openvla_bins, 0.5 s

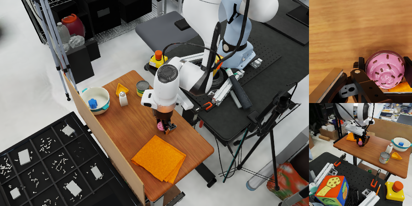R 36 105 1061, 0 59 81, 52 69 -50, 53. Camera 939, 0 -59 -81

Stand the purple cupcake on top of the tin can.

128 113 108 128 128 128 37
